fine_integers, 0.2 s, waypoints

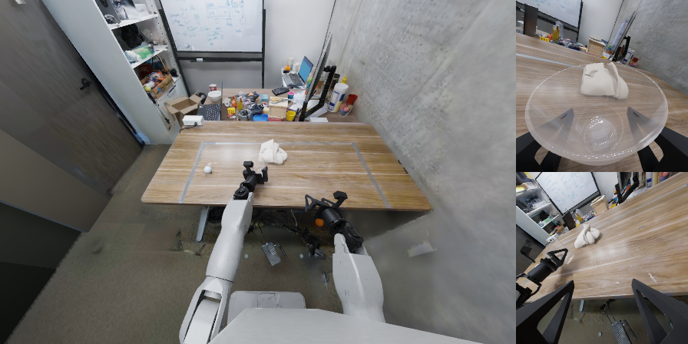R 497 -188 109, 91 22 -34, 5 -90 -44, 89. L 706 59 63, 92 -34 -18, -27 -90 34, 82. Camera 159 58 715, 63 1 -78, 1 -100 0
49714,-18834,10907,-22690,2879,-15020,8881,70630,5940,6285,21201,-13,16630,8176

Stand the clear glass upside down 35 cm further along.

52641,-14837,11907,-20340,4868,-13110,8881,69863,3866,8685,19277,2822,15076,4136
